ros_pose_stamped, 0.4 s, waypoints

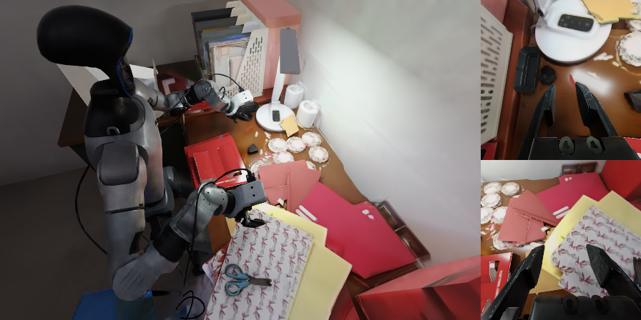R 266 -230 129, 75 -9 -66, -14 -99 -2, 61. L 366 200 65, 65 19 -74, 8 -98 -18, 27. Camera 150 -427 647, 18 57 -80, 95 -30 0
right_pose: {position: {x: 0.2659, y: -0.2304, z: 0.1293}, orientation: {x: 0.908, y: -0.068, z: 0.412, w: 0.019}}
right_gripper: {position: 0.0611}
left_pose: {position: {x: 0.3663, y: 0.1997, z: 0.0647}, orientation: {x: -0.932, y: -0.004, z: -0.349, w: 0.099}}
left_gripper: {position: 0.0271}

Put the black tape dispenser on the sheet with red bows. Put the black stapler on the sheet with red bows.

right_pose: {position: {x: 0.2951, y: -0.1521, z: 0.1256}, orientation: {x: 0.910, y: -0.023, z: 0.414, w: 0.004}}
right_gripper: {position: 0.0612}
left_pose: {position: {x: 0.3696, y: 0.2682, z: 0.0728}, orientation: {x: -0.929, y: 0.029, z: -0.348, w: 0.127}}
left_gripper: {position: 0.0261}
